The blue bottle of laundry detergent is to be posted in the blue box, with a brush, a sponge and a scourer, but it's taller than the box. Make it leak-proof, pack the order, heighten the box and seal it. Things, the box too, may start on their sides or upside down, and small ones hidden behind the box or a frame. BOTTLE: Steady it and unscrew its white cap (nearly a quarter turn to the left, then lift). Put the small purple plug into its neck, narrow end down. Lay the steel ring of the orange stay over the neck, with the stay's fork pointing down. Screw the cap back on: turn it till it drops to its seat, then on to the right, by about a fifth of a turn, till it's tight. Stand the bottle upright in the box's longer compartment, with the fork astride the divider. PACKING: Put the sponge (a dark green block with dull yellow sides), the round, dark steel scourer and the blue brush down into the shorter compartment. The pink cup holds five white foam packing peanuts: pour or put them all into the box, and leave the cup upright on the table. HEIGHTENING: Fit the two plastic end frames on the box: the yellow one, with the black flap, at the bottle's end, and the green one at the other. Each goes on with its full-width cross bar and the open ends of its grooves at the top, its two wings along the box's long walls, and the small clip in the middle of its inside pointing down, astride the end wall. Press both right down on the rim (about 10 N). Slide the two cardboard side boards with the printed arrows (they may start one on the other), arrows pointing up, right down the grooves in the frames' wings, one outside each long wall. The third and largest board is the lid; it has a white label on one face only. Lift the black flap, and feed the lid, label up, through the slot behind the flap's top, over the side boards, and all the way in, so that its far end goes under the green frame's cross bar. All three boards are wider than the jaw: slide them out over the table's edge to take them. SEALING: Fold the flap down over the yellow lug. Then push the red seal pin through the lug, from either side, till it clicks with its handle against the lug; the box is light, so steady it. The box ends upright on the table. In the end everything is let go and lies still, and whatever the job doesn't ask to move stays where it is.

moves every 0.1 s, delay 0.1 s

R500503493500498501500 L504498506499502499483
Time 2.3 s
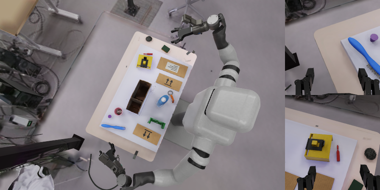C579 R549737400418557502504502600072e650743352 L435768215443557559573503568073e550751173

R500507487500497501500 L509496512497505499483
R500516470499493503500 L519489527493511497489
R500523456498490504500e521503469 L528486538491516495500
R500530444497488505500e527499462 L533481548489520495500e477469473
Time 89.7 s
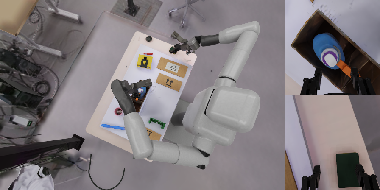C579 R566801410462587533565499576059e649689378 L492756305531594515526507404048e500667224

R524495492 L479501444508508505500
R517495495499501500500 L478502440509509506500
R507496498 L478510440507509507500
R503499500 L477516442504509507500e503519445
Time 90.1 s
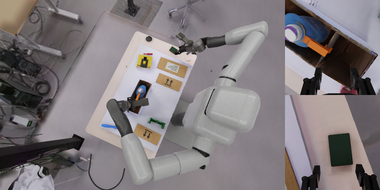C579 R574800408462587533567500575059e654685375 L482757281524595522510520403048e500666203

L478527447499508507500e500526459
L478535454497507507500
L479541458494507507500
L478545458492506508500
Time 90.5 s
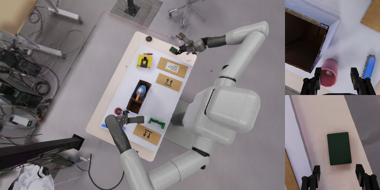C579 R574800408462587533566500575059e655685374 L472770262514598515495515401048e500674190

L480544461492506508500e498528488
L483541464493505507500e498530487
L488533474496503504500
L490526479496503503500
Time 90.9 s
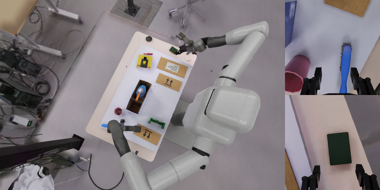C579 R574800408462587533566500575059e655685374 L464786248503600504486504401048e500682187

L492518485497502503500
L496513489498501501500
L499506494e501509496
L500503496e501507496
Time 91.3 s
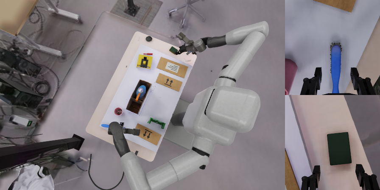C579 R574800408462587533566500575059e655685374 L461791243500600500483500401048e499684186

hold
hold
hold
R499505503500498500500
R497511506500496500500
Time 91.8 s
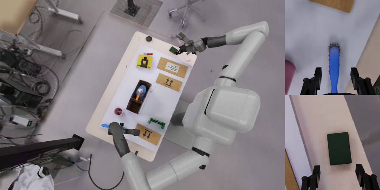C579 R573800408462587532565501576059e654686375 L461791243501600501484501401048e499686186

R497517510501496499500
R496519512501495499500
R496517509500497500500
R497513508
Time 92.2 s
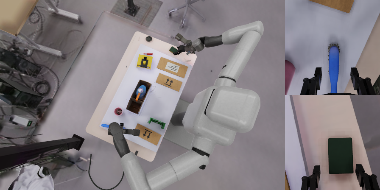C579 R571807411460586530560500580059e650689378 L461791243501600501484501401048e499686186

R496512506
R496512506
R497510505
R498508504
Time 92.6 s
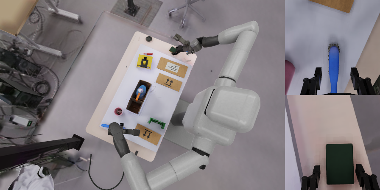C579 R569812413460587530560500580059e646692380 L461791243501600501484501401048e499686186

R499504503
R500501502
hold
hold
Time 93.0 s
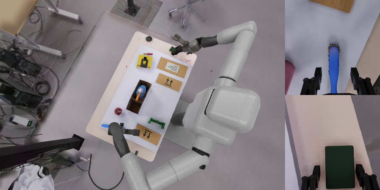C579 R569813413460587530560500580059e645693380 L461791243501600501484501401048e499686186

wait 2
R501500501500500500494
R500500501500500500494
R500500501500500500488
R500500500500500500488
R500500500500500500488
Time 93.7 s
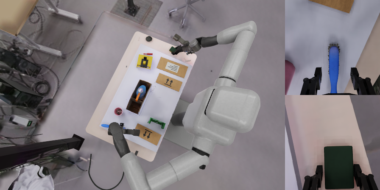C579 R569813413460587530560500580045e645693381 L461791243501600501484501401048e499686186

R500500500500500500488
R500500500500500500488
R500500500500500500488
R500500500500500500488
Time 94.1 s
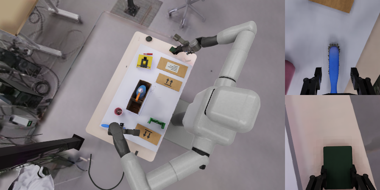C579 R569813413460587530560500580035e645693381 L461791243501600501484501401048e499686186

R500500500500500500494
R500500500500500500494
R500500500500500500494
R500500500500500500504
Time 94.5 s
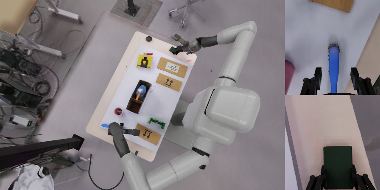C579 R569813413460587530560500580035e646692380 L461791243501600501484501401048e499686186

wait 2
R500492500
R500485500
R497473500
R494465498501499500500
R487468493501497501500
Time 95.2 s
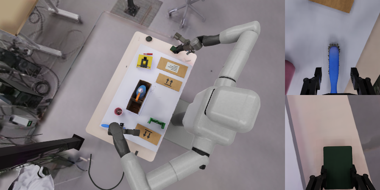C579 R570804412462587530560499580035e649690378 L461791243501600501484501401048e499686186

R481474488500496501500
R470476477499493500500
R460474470500491501500
R451472462500489501500
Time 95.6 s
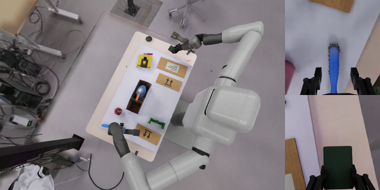C579 R559795404459588526553499585035e650689378 L461791243501600501484501401048e499686186

R450471459499489500500
R447469458499489501500
R447469459500488501500
R448469458500488501500
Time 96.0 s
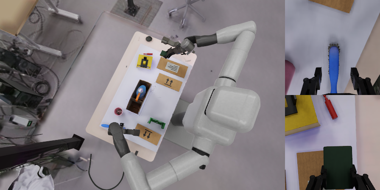C579 R540784388458589518539500592035e641694382 L461791243501600501484501401048e499686186

R448468459499488501500
R449469459499488501500
R449470461500489501500e455523508
R451471459501489500500e450525505
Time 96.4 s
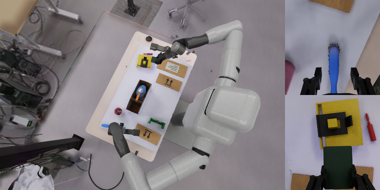C579 R520773371456589510523500597035e625700386 L461791243501600501484501401048e499686186

R452473455499489500500
R454474454500489500500
R453473455501489501500
R456475452501489500500
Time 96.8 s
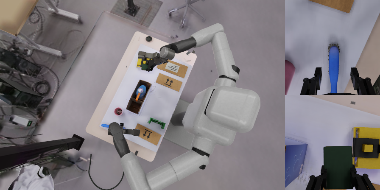C579 R502763351456590502507501600035e602706385 L461791243501600501484501401048e499686186

R459477451501489499500
R464480447501488499500
R468483444502487498500
R476487439502485497500e450475476
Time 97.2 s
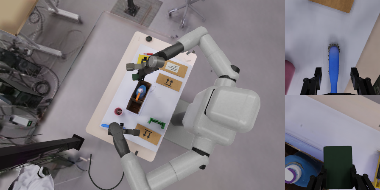C579 R488756329459591496490500599035e580703378 L461791243501600501484501401048e499686186

R482490437502484497500e455471474
R492494438502483497500
R498498436502482496500
R501499443501484496500
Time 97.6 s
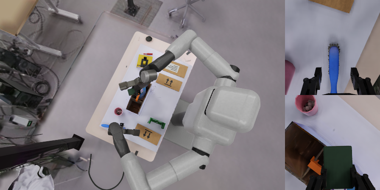C579 R484754302466593488465499594035e563695367 L461791243501600501484501401048e499686186

R501499449501486497500e475479472
R500503465502491497500e481476477
R499506478504494497500
R498514490504497495500
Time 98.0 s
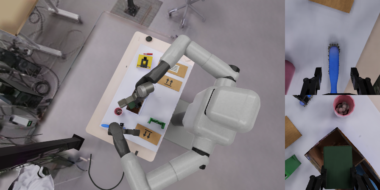C579 R484755286473595485451500587035e553690356 L461791243501600501484501401048e499686186

R499520494504498493500
R498518500503500494500e491485483
R499514500503500495500e493480486
R496505506504500499500
